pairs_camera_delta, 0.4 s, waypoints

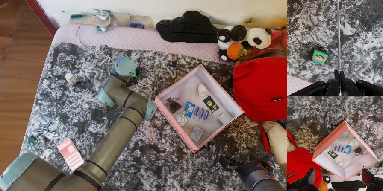R 326 208 766, 6 -18 98, -99 -13 4, 88. L -111 -112 1110, -15 -1 99, -90 42 -13, 3. Camera 1214, 0 -30 -96

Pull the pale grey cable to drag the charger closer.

L: position x=+7 y=+129 z=-103 rotation rx=+0.4 ry=+3.8 rz=+12.4 grip=-3
